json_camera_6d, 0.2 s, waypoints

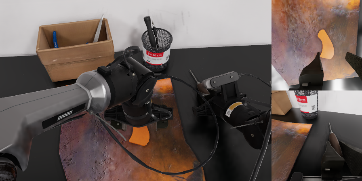R 195 11 702, -27 -30 91, 94 -27 19, 26. L 13 82 596, 9 46 88, 100 -3 -8, 72. Camera 575, -2 -61 -79
{"right": {"position": [0.195, 0.011, 0.702], "rotation": [-0.188, -0.914, -0.361, 0.943, -0.271, 0.194], "gripper": 0.026}, "left": {"position": [0.013, 0.082, 0.596], "rotation": [0.012, -0.887, 0.462, 0.996, -0.030, -0.084], "gripper": 0.072}}

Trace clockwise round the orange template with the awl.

{"right": {"position": [0.195, 0.004, 0.701], "rotation": [-0.191, -0.912, -0.364, 0.945, -0.271, 0.184], "gripper": 0.046}, "left": {"position": [0.016, 0.078, 0.598], "rotation": [0.104, -0.902, 0.420, 0.994, 0.078, -0.078], "gripper": 0.074}}
